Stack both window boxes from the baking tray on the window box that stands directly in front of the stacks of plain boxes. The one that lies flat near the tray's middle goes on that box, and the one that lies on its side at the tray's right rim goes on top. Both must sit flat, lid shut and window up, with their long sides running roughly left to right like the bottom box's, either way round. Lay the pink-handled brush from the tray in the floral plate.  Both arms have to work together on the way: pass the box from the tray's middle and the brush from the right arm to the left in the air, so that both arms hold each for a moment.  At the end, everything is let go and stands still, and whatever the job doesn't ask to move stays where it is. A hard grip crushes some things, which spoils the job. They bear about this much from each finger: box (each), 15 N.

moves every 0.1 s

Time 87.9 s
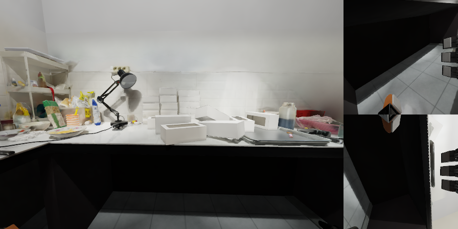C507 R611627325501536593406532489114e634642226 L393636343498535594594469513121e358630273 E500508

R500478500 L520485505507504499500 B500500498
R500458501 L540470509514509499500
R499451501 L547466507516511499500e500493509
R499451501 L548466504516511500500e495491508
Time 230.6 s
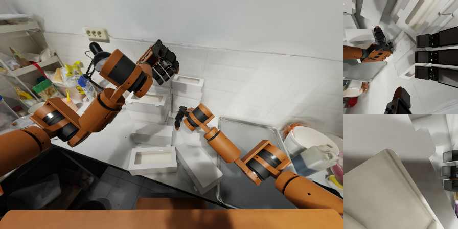C545 R520657378453576455418444491114e578617292 L502565388577563494450566557046e420583310 E500545

R501497499497504499500
R500497499497504498500
R500497499497505498500
R500497500497505498500
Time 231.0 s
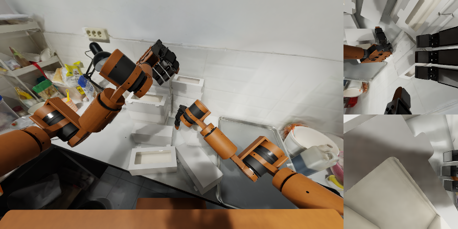C545 R521656377452576455416446498114e574613294 L502565388577563494450566557046e420583310 E500545

R500498500498503499500
R500499499499501499500
R502500499
R503500500499501498500
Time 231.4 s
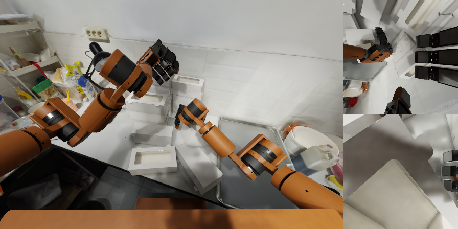C545 R521656378453576455415447501114e572612295 L502565388577563494450566557046e420583310 E500545

R503501500498501498500e492497498
R502500499498501498500e492498498
R502500500499501498500
R502501500499501498500
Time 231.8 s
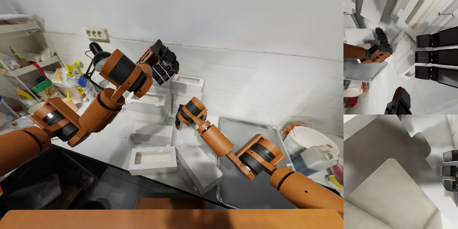C545 R522656378454576454414450503114e570611294 L502565388577563494450566557046e420583310 E500545

R503500500499501498500
R502500499499501498500
R502500499499501498500
R502500500499501498500
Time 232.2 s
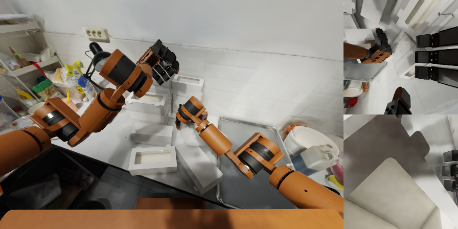C545 R523656378456577454412452505114e569609295 L502565388577563494450566557046e420583310 E500545

R502501500499501498500
R502501499
R502500499499501499500
R502500499
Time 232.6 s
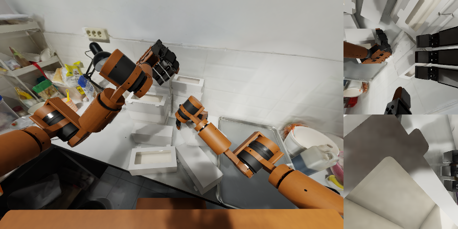C545 R524657377457577453412454506114e568608295 L502565388577563494450566557046e420583310 E500545

R502500499
R503501500500500499500
R503501499
R503501499499500499500
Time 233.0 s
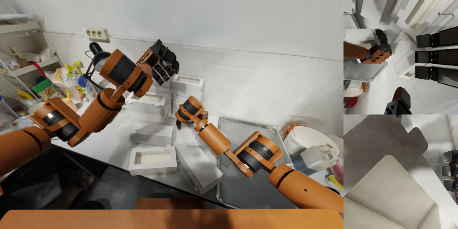C545 R524656377458578453411455506114e568608295 L502565388577563494450566557046e420583310 E500545

R502501499
R502500499
R502501499500500499500
R503501499e497502497
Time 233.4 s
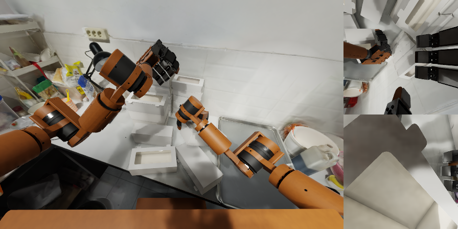C545 R526657377459578453410456506114e569609295 L502565388577563494450566557046e420583310 E500545

R503501499499500499500
R503501499
R502500499
R502501499500500499500
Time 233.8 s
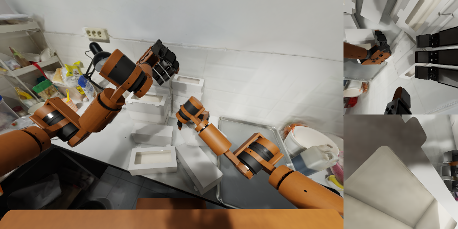C545 R526657377459578452410457506114e568609295 L502565388577563494450566557046e420583310 E500545

R502501499
R502501500
R502500500
R502498501499501501500
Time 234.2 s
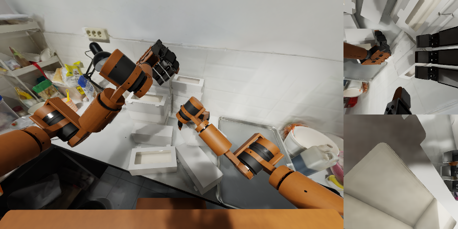C545 R527657377460578452410457506114e569610295 L502565388577563494450566557046e420583310 E500545

R502498501498501502500
hold
R501499501499501501500
R502499501499502502500
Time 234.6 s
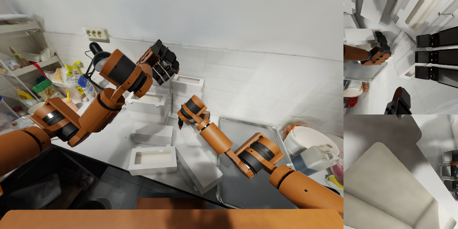C545 R528657377458577452411455508114e569609295 L502565388577563494450566557046e420583310 E500545

R502499501
R502499501499501502500
R502499500498501502500
R502498501498501502500
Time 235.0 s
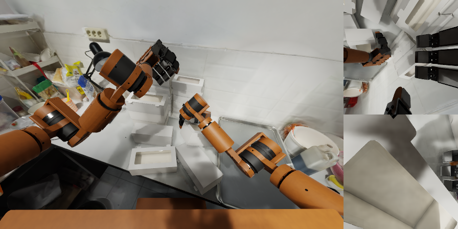C545 R528656378455575451412453510114e570609296 L502565388577563494450566557046e420583310 E500545

R501498501
R502499501499502502500
R502499501
R502498501499501502500
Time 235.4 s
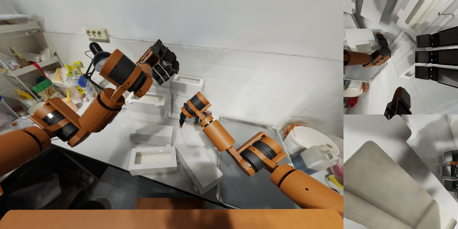C545 R529656378452573451414451512114e571608297 L502565388577563494450566557046e420583310 E500545

R501498500
R502499500499501501500
R501499500499501501500
R501499501499501502500
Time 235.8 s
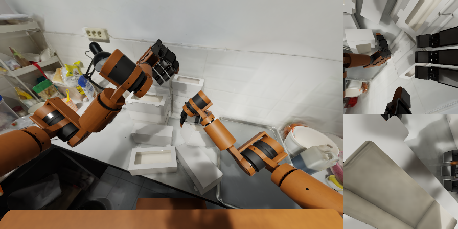C545 R530655379450571451415449513114e571608297 L502565388577563494450566557046e420583310 E500545

R501499501499502502500
R502499501e497499499
R502499501498501502500
R502498501
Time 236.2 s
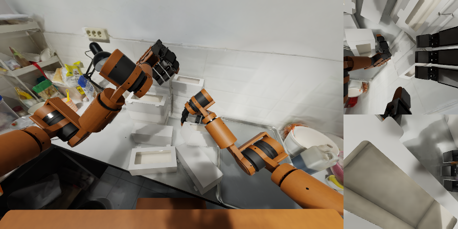C545 R531655379447569450416447516114e571608297 L502565388577563494450566557046e420583310 E500545

R501499500499501502500
R502499501
R502499501499501502500
R502498501498502502500
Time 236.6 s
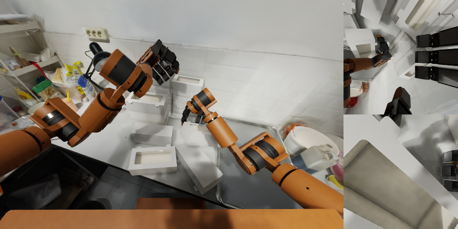C545 R531654380445567450418446517114e572608298 L502565388577563494450566557046e420583310 E500545

R502498501
R501498501499501502500
R501499500
R502499501499501502500
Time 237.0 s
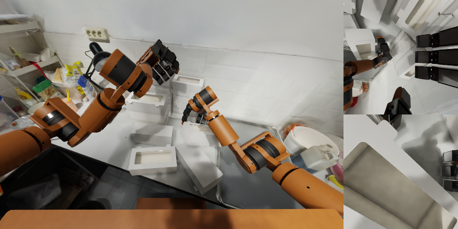C545 R532654380443565450420444519114e573607298 L502565388577563494450566557046e420583310 E500545

R502499501498502502500
R502499501
R501499500499501502500
R501499500
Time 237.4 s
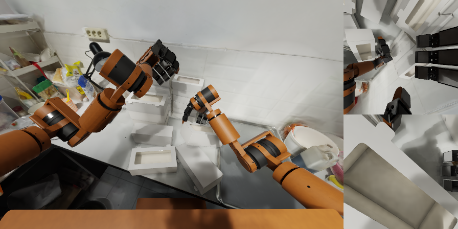C545 R533653381440563450421442521114e573606299 L502565388577563494450566557046e420583310 E500545

R501500501
R500500501
R500500502499501500500
R501500502
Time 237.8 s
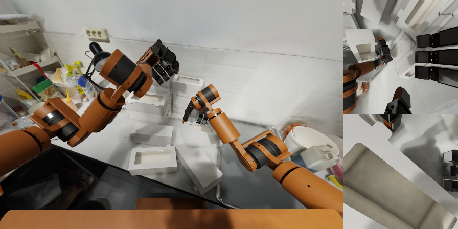C545 R533654381439562451422442523114e574606300 L502565388577563494450566557046e420583310 E500545

R501499502500501501500
hold
R500500501499501500500
R501500502e494497500
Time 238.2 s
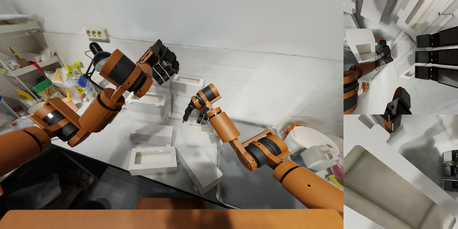C545 R534653383438562451423441524114e573605300 L502565388577563494450566557046e420583310 E500545

R501500502499501500500
R500500502
R500500501500501501500
R501501501
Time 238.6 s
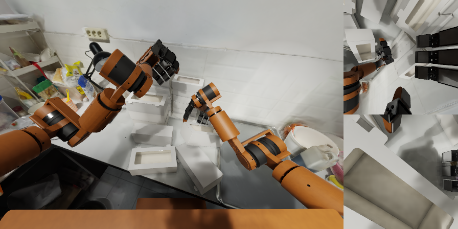C545 R534653383437561452423441525114e572604300 L502565388577563494450566557046e420583310 E500545

R501501502499501500500
hold
R500499501499501501500
R501500502
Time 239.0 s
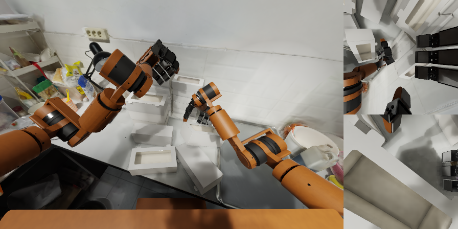C545 R534653385436561452424441526114e572603301 L502565388577563494450566557046e420583310 E500545

hold
R500501500501501499500
R500500500500500500500
R500500500500500500500
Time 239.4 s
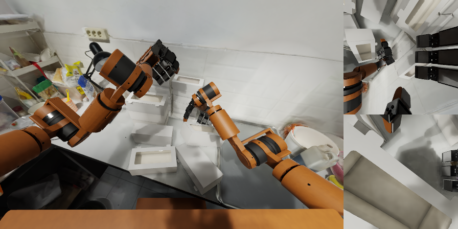C545 R534653385436561453424441526114e572603301 L502565388577563494450566557046e420583310 E500545

hold
hold
hold
hold
R500501500501500499500
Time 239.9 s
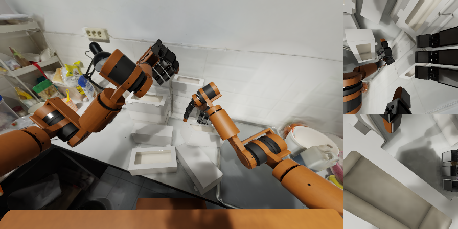C545 R534653385436561453424440526114e572603301 L502565388577563494450566557046e420583310 E500545

R499502499502500498500
R499502498
R499502499502500498500
R499502499503500498500
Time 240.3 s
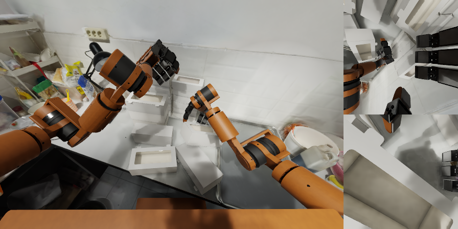C545 R534654385438564455423442524114e572604300 L502565388577563494450566557046e420583310 E500545

R499502499502500498500
R499503499502500498500
R499502499502500498500
R500502498502500498500
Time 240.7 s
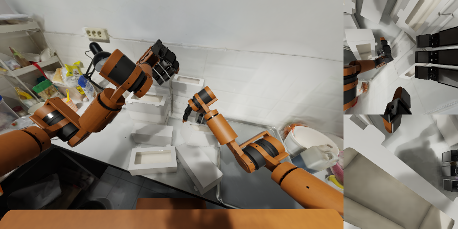C545 R533655384439566457421443523114e571606298 L502565388577563494450566557046e420583310 E500545

R499502499502500498500
R499503499502500498500
R499502499502500498500
R500502499502500498500
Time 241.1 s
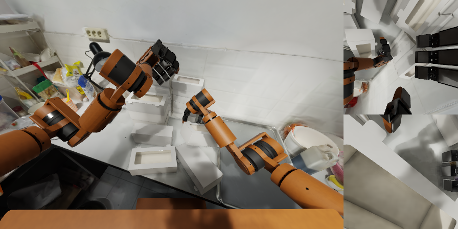C545 R533656384441569459420445521114e571607297 L502565388577563494450566557046e420583310 E500545

R500502500502500498500
R500502500502500498500
R500502500502500498500
R501503500502500498500
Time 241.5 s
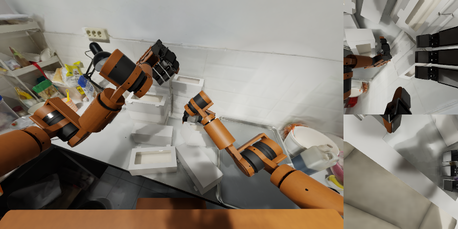C545 R533657384443572461418446520114e570608296 L502565388577563494450566557046e420583310 E500545

R501503501
R500502501502500499500
R500502500503500498500
R500502500502500498500
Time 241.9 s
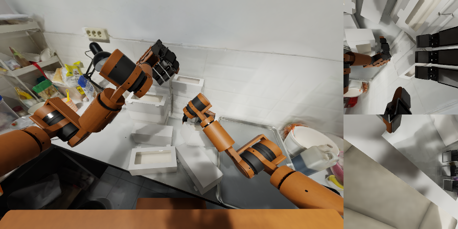C545 R534658384444574463417447519114e570609295 L502565388577563494450566557046e420583310 E500545

R500502500502500498500
R500502500
R500502500502500499500
R500502501502500498500
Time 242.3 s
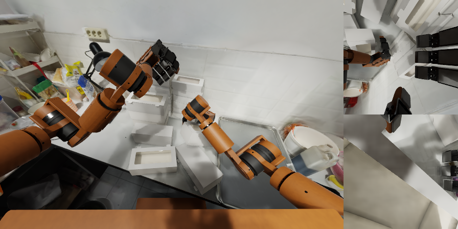C545 R534658384445576465416448518114e570610294 L502565388577563494450566557046e420583310 E500545

R501502501
R501502501501500499500
R500502501502500499500
R500502501502500498500
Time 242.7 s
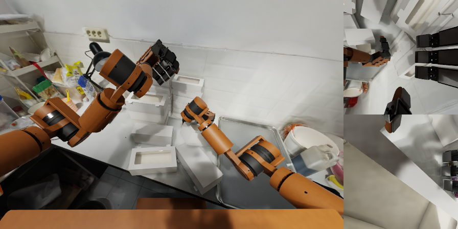C545 R534659384447578467415450517114e570611294 L502565388577563494450566557046e420583310 E500545

R501502501
R501501501502501499500
R500502501
R500502501502500498500
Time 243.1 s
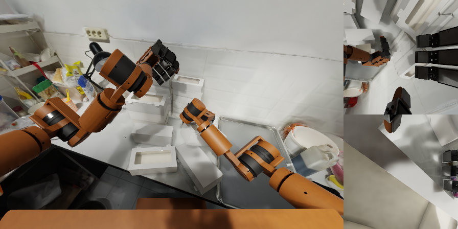C545 R534660385448580469415451517114e569611293 L502565388577563494450566557046e420583310 E500545

R500502501
R501502501501500498500
R501502501502500498500
hold
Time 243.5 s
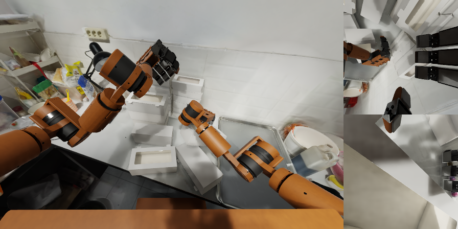C545 R535661385450582471413453516114e569611293 L502565388577563494450566557046e420583310 E500545

R500500501
R501500501
R502500501
R502500501500499500500
R502500501500498499500
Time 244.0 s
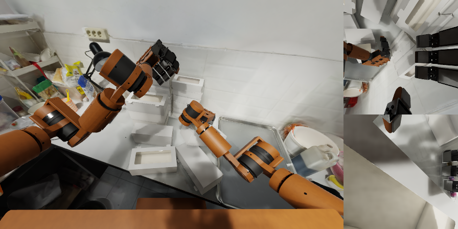C545 R535661386451582470413453515114e569612293 L502565388577563494450566557046e420583310 E500545

R502501502
R502501501
R502500501501499500500
R502500501
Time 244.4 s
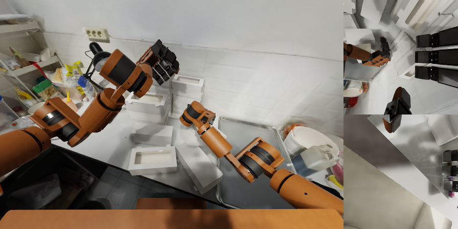C545 R536661386451582470413453513114e570612293 L502565388577563494450566557046e420583310 E500545

R502501501500499500500
R502500501500498499500
R502500501
R502501501
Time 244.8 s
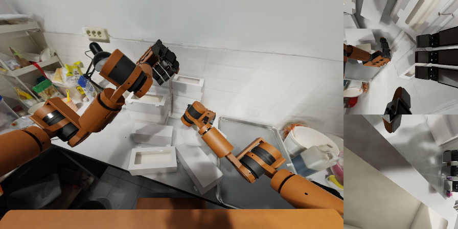C545 R537661387453583469412454512114e571613293 L502565388577563494450566557046e420583310 E500545

R502500501500499500500
R502500501e507501502
hold
hold
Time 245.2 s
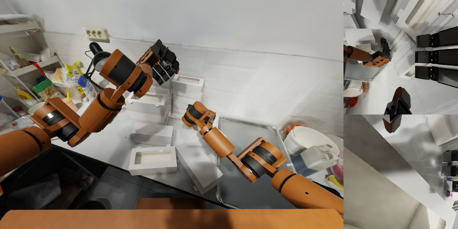C545 R537662387453582468412454510114e573613293 L502565388577563494450566557046e420583310 E500545

hold
hold
R505495500498501501500
R510490499496503502500
R513489499495504503484
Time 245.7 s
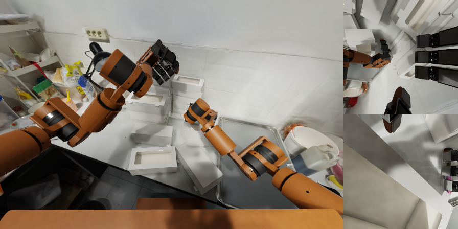C545 R540659387451580467413453514104e574612295 L502565388577563494450566557046e420583310 E500545

R513489500495504503484
R512494502498499499496
R512499505501495495493
R511503505501493494496
